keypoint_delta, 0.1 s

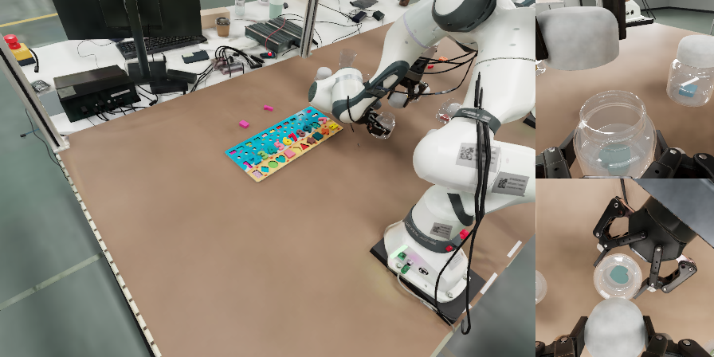R 528 636 967, 1 100 1, -72 0 69, 61. L 508 735 941, 90 43 10, 11 0 -99, 77. Camera 775, 6 75 66, 100 -8 0

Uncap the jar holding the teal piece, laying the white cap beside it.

R523506514468501522531501472 L500502499496500540504500460
